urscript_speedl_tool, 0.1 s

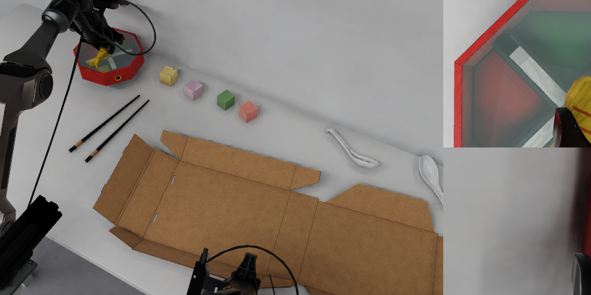R 47 939 385, 20 82 54, 27 -57 77, 10. L -297 895 1010, 13 94 31, 93 0 -38, 24. Camera 984, 0 79 61, 100 0 0

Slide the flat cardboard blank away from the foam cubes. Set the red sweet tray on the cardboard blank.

speedl(in_tool([0.004, -0.005, -0.008, 0.00, 0.00, 0.00]), a=5) # right
rq_move(194) # right
speedl(in_tool([0.013, 0.057, -0.095, -0.01, 0.13, 0.06]), a=5) # left
rq_move(231) # left
